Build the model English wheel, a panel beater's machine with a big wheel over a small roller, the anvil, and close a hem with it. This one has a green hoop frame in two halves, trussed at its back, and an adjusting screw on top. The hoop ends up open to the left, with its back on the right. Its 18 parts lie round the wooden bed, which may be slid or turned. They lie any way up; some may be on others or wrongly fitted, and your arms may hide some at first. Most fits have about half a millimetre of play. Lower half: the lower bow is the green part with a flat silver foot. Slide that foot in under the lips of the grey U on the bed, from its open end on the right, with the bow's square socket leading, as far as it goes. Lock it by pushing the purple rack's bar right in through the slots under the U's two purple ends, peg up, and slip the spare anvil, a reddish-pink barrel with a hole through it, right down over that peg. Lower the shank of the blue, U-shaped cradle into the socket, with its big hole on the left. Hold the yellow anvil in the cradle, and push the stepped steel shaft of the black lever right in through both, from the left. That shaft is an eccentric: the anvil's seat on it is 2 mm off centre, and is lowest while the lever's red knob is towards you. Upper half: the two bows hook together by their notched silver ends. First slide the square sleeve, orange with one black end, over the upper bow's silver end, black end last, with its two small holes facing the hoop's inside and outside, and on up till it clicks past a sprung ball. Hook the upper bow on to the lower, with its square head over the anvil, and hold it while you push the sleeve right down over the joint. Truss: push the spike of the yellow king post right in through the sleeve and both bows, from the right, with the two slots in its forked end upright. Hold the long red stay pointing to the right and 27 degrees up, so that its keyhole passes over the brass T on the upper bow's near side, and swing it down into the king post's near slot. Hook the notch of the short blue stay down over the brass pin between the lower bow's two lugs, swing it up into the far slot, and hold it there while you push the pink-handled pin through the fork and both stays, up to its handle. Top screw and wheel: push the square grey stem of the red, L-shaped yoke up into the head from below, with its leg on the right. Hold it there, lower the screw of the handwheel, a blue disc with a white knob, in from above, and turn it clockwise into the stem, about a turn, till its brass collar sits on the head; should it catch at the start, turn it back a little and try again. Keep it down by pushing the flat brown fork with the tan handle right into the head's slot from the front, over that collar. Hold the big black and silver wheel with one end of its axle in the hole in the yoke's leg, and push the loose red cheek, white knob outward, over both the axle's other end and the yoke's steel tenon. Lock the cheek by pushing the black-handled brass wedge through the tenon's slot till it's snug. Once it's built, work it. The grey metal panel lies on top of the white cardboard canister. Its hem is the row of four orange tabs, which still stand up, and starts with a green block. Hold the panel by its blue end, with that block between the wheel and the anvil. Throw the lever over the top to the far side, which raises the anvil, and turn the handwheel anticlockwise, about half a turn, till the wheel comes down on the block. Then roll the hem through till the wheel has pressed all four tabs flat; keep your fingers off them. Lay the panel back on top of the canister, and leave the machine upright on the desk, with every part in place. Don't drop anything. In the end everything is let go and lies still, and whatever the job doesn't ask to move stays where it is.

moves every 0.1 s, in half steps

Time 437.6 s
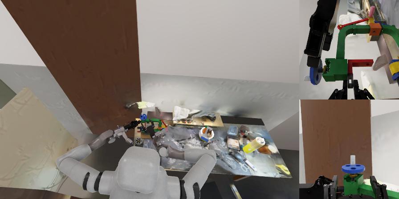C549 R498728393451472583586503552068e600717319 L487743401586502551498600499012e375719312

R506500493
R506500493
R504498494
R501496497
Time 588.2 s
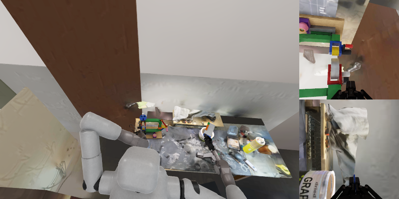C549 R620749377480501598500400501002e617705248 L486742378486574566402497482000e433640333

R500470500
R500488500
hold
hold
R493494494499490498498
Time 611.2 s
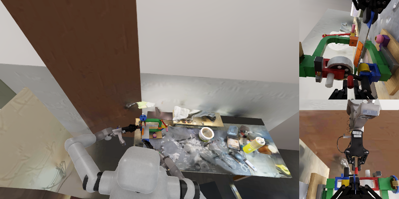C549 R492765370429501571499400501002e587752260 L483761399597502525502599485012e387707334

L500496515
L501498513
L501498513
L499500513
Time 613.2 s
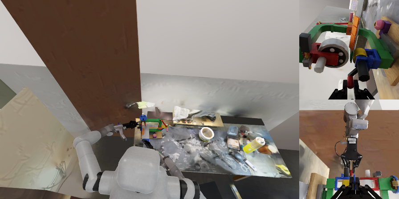C549 R492765370429501571499400501002e587752260 L483766410597502525502599485012e397712340

L501512502
L501514502
L501514502
L501514502
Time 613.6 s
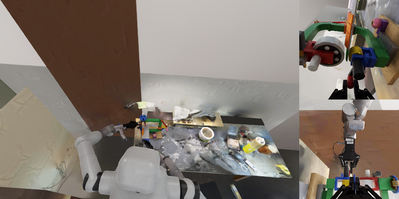C549 R492765370429501571499400501002e587752260 L483768411597502525502599485012e398714340

L500514500
L500514500
L501514497
L500516496
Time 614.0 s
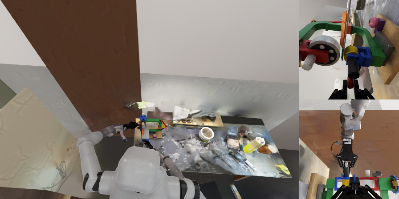C549 R492765370429501571499400501002e587752260 L483771411597502525502599485012e400716340

L500514496
L501510497
L501504497
hold
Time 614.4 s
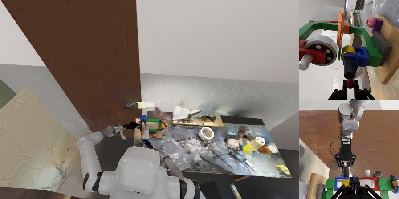C549 R492765370429501571499400501002e587752260 L483772411597502526502599485012e401717341

hold
L499502498500502500514
L499502498500502500506
hold
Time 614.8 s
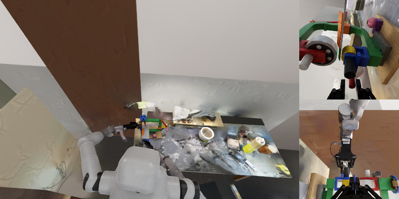C549 R492765370429501571499400501002e587752260 L483772411597502525502599486020e401717341

hold
hold
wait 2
L500500500500500500506
L500500500500500500506
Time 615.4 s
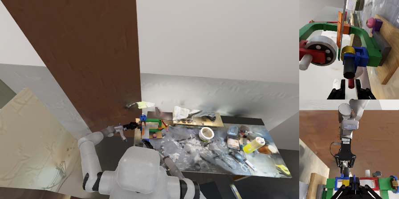C549 R492765370429501571499400501002e587752260 L483772410597502525502599485022e401717341

hold
hold
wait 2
L495500498
L488500497
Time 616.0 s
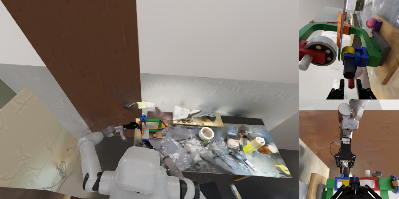C549 R492765370429501571499400501002e587752260 L482772410597502525502599486024e401717340

L474500496
L469500494
L474500496
L479500496
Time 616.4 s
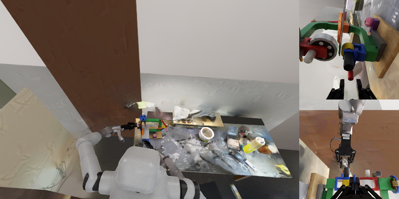C549 R492765370429501571499400501002e587752260 L477772409597502525502599486024e399717339

L482498494
L483498496
L486498497
L484498498
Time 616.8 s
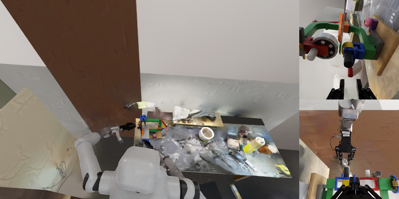C549 R492765370429501571499400501002e587752260 L474772408597502524502599485024e397716339

L482498499e484504487
L482500499e484506487
L488496503
L496498502
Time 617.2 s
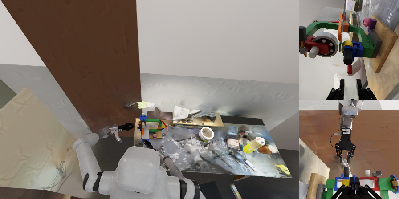C549 R492765370429501571499400501002e587752260 L472772408597502524502599485024e395717337

hold
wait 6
L501476502488496503500
L503454503478494505500
L507420506473494503500
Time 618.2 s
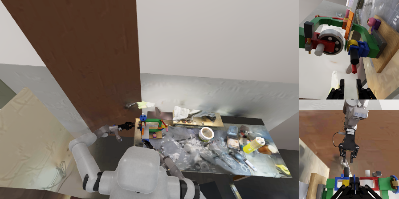C549 R492765370429501571499400501002e587752260 L472767409596508528500596473024e390711335

L511410506467494503500
L513406505465494504500
L515410504467494505500
L517416504467494505500
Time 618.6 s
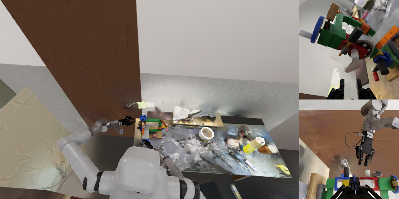C549 R492765370429501571499400501002e587752260 L475751411593519530499585448024e382696331

L516420502467494505500
L516424502468494507500
L516426502468494507500
L515432500467492505500
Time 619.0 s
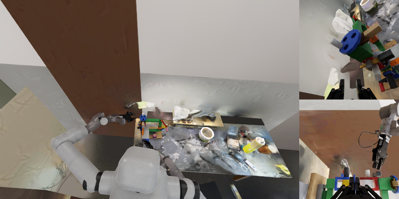C549 R492765370429501571499400501002e587752260 L478737411591531529500568427024e379685328

L516436497466492506500e493472488
L517444495466494508500e497476493
L518440497467492505500
L519448494467492505500
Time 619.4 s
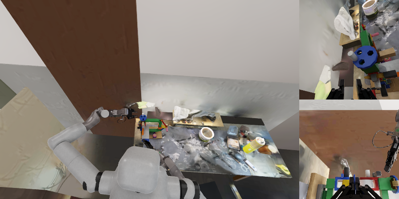C549 R492765370429501571499400501002e587752260 L480727410587543524502546411024e379680327

L520454491468494507500
L521462489468494507500
L520466491467492505500
L517478493470492506500
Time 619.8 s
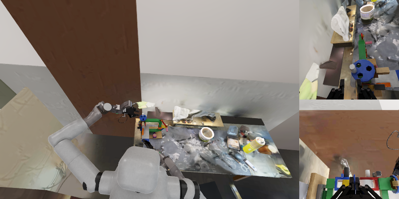C549 R492765370429501571499400501002e587752260 L484722407584552516506521402024e382675328

L514486496478494505500
L512490497482496503500
L506492499488496503500
L510496502488496503500
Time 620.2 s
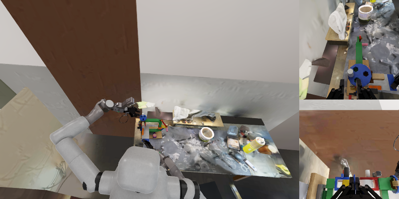C549 R492765370429501571499400501002e587752260 L486721406582556512509508401024e385672331

L512500502484496503500
L513500501484496504500
L505500502493498503500
L502496504
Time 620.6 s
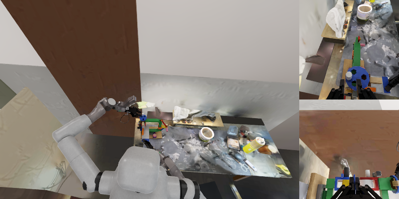C549 R492765370429501571499400501002e587752260 L488721405581558508510499401024e387671333

L500496504
L502496504
L501496502
L501496502
L499496503
L499496503
L499496503
L501498502
L501498502
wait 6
L510506502
L517510504
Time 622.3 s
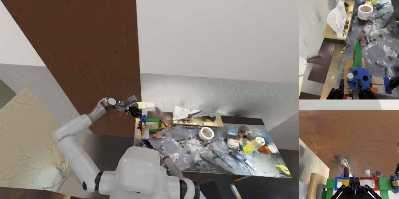C549 R492765370429501571499400501002e587752260 L489721406581558509511501401024e388671333

L516514502
L509510501
L507508501
L512508502
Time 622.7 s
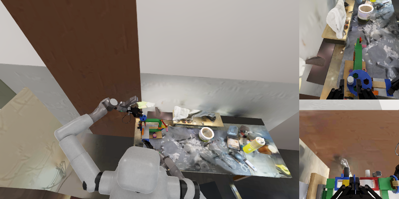C549 R492765370429501571499400501002e587752260 L491723406581559509510501401024e389671334

L513510501
L512510502
L510510502
L507506501501500497495
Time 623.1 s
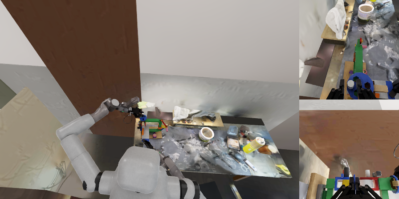C549 R492765370429501571499400501002e587752260 L494724407581558509510501401023e390672336

L503502501501500497495
L499502498497500499495
hold
hold
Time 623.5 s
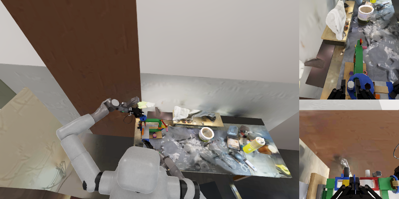C549 R492765370429501571499400501002e587752260 L494724406581558509510500401019e390672336

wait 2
L500502500500500500495
L500502500500500500495
L500500500500500500494
L500500500500500500495
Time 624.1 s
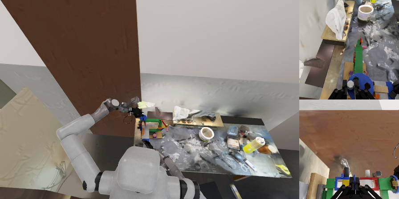C549 R492765370429501571499400501002e587752260 L494725406581558509510500401013e390672336

L500500500500500500495
L500500500500500500495
L500500500500500500495
L500500500500500500507
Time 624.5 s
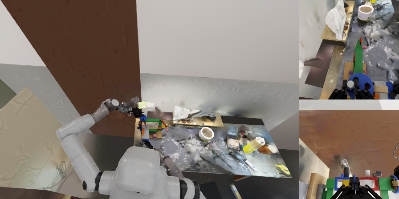C549 R492765370429501571499400501002e587752260 L494725406581558509510500401013e390672336

hold
hold
hold
L494500501
L488500498
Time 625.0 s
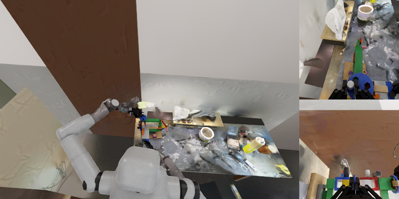C549 R492765370429501571499400501002e587752260 L493725406581558508510500401013e390672336

L487500499
L487500495
L486500493
L488500492
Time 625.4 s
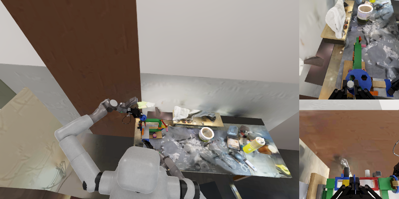C549 R492765370429501571499400501002e587752260 L491725405581558508510500401013e388673334

L489500489
L491500489
L493500490
L495500487
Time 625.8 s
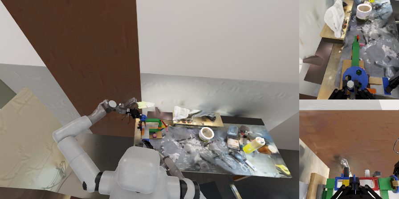C549 R492765370429501571499400501002e587752260 L490725403581557508510500401013e386673332

L496500484
L496500486
L499500487
L500500485
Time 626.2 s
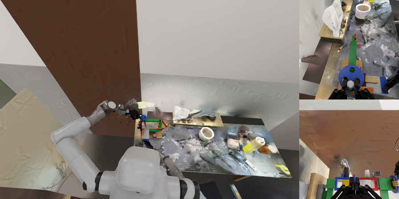C549 R492765370429501571499400501002e587752260 L489725401581558509511500401013e385673331

L503500486
L504500485
L507500486
L507500486
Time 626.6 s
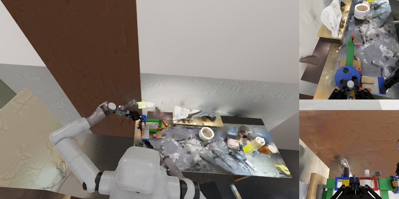C549 R492765370429501571499400501002e587752260 L490725399581558509511500401013e384673330

L510500487
L512500488
L512500488
L513500490
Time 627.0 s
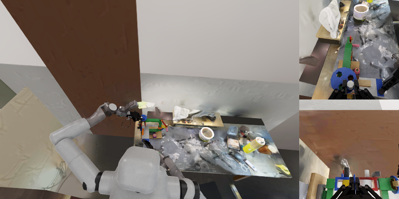C549 R492765370429501571499400501002e587752260 L492724397581557509511500401013e384673330

L516500491
L515500494
L514500496
L515500500
